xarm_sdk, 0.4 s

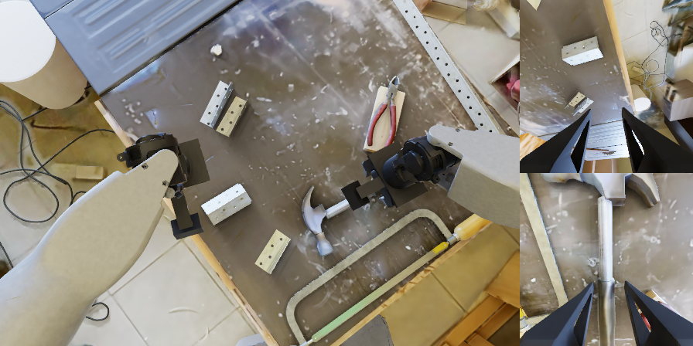R 508 -171 28, -4 17 -99, 98 21 -1, 47. L 609 177 143, 17 0 -99, -3 100 0, 47. Camera 436 85 914, 17 -5 -98, -26 -97 0
right.set_servo_cartesian([507.9, -171.4, 28.5, -179.6, -9.9, 102.1])
right.set_gripper_position(447)
left.set_servo_cartesian([609.3, 176.5, 142.8, -179.9, 9.6, -178.5])
left.set_gripper_position(443)

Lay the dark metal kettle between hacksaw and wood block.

right.set_servo_cartesian([502.1, -174.3, 73.5, -179.0, -9.7, 102.4])
right.set_gripper_position(453)
left.set_servo_cartesian([609.3, 176.4, 143.0, -179.8, 9.6, -178.5])
left.set_gripper_position(451)
